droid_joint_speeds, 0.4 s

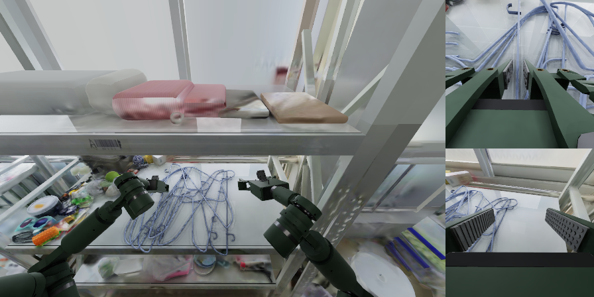R joints 127 -107 39 104 -19 -97 -143, 583 -123 146, 81 17 -56, 20 -98 0, 85. L joints -116 -83 139 -111 5 100 -52, 632 299 20, 59 4 -80, 7 -100 0, 20. Torso joints 246. Base. Camera 107 0 622, 83 0 -55, 0 -100 0

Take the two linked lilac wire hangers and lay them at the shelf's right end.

[0.00, 0.00, 0.00, 0.00, 0.00, 0.00, 0.00, 0.00, -0.01, -0.01, 0.00, 0.00, -0.01, 0.02, 0.00, 1.00, 0.000, 0.000, 0.000, 0.003]
